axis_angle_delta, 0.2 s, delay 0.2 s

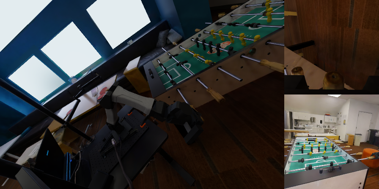R 352 -400 75, 56 -29 -77, -66 40 -63, 32. Camera 87 -716 613, 24 82 -51, 68 -52 -52

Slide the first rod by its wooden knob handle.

position: -2.7 -4.4 -0.4; rotation: -0.14 0.62 -0.77 1.9; gripper: 0.0
